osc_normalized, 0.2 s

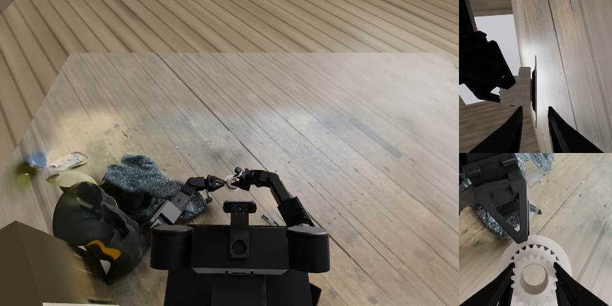R 432 18 234, 20 79 -58, 97 -25 -1, 41. L 427 76 210, 15 -96 -24, 6 25 -97, 27. Camera -152 13 1442, 53 2 -85, 1 -100 -2

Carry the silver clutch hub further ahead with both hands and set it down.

[0.006, -0.004, -0.003, -0.003, -0.006, 0.003, 1.00, 0.014, -0.032, -0.009, 0.000, 0.000, 0.000, 1.00]
